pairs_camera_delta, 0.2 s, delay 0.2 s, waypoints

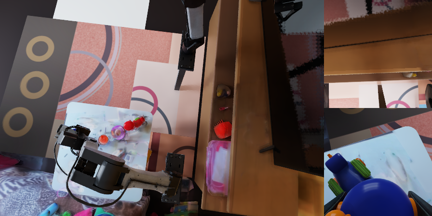R -447 133 875, -62 -14 78, 41 -90 17, 61. L 408 -344 564, 45 24 86, -14 97 -19, 98. Camera 1091, 0 -17 -99

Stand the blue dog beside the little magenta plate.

R: position x=-30 y=+49 z=+53 rotation rx=-0.2 ry=+2.6 rz=-4.2 grip=-41 | L: position x=+0 y=+0 z=+0 rotation rx=+0.0 ry=+0.1 rz=+0.0
